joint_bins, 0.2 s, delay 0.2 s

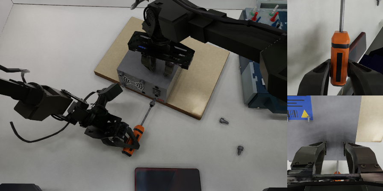R joints 34 27 -1 -1 65 60, 370 -23 126, -1 0 -100, -42 -91 1, 29. L joints -21 23 50 -76 48 68, 191 54 55, -24 -69 -69, -29 -62 73, 24. Camera 22 -6 677, 44 4 -89, 2 -100 -4

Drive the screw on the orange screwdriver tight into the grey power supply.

128 130 130 128 124 129 107 128 130 128 124 128 132 0
